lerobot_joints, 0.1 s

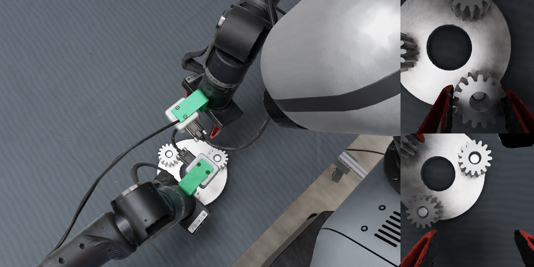R joints 20 160 -53 -30 -79 22, 304 6 91, 4 33 -94, 100 -10 0, 61. L joints -5 136 -36 42 77 -12, 226 123 43, 2 -34 -94, -100 -7 0, 42. Camera 122 193 805, 22 -22 -95, -70 -71 0
{"right_j1.pos": 19.9, "right_j2.pos": 159.6, "right_j3.pos": -53.5, "right_j4.pos": -29.7, "right_j5.pos": -78.6, "right_j6.pos": 21.8, "right_grip.pos": 68, "left_j1.pos": -4.6, "left_j2.pos": 135.9, "left_j3.pos": -36.0, "left_j4.pos": 42.4, "left_j5.pos": 76.6, "left_j6.pos": -12.3, "left_grip.pos": 47}

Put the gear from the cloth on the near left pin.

{"right_j1.pos": 19.9, "right_j2.pos": 159.6, "right_j3.pos": -53.5, "right_j4.pos": -29.7, "right_j5.pos": -78.6, "right_j6.pos": 21.8, "right_grip.pos": 68, "left_j1.pos": -3.7, "left_j2.pos": 135.8, "left_j3.pos": -36.7, "left_j4.pos": 43.1, "left_j5.pos": 75.7, "left_j6.pos": -11.0, "left_grip.pos": 31}
